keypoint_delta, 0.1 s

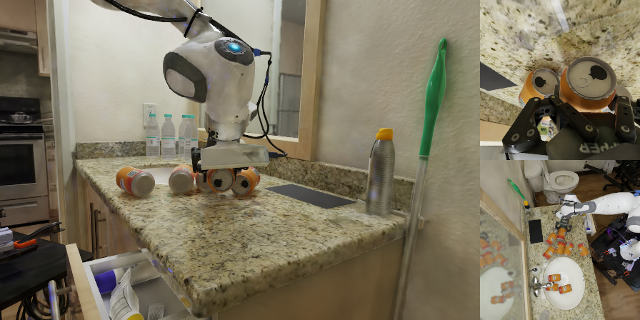R -48 155 729, -10 78 62, -98 4 -21, 66. Camera 211, 0 15 99, 100 -3 0

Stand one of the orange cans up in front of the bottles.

R465446509455516472538518473
